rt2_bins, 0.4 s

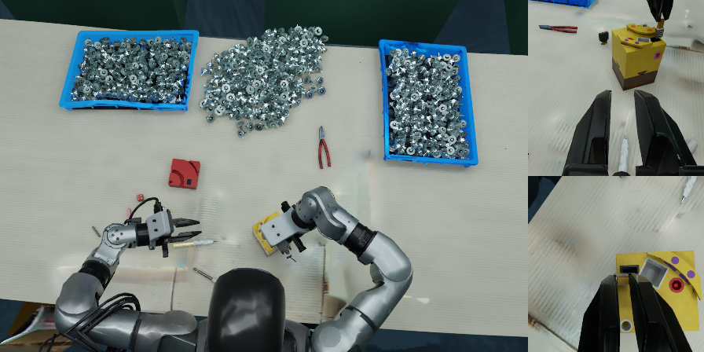R 224 -35 134, -34 42 -84, 83 56 -5, 8. L 235 152 150, 25 -91 -33, -96 -27 0, 17. Camera 42 -8 1158, 31 1 -95, 7 -100 1

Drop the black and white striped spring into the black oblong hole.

0 129 130 127 126 125 132 255 128 128 128 128 128 128 204
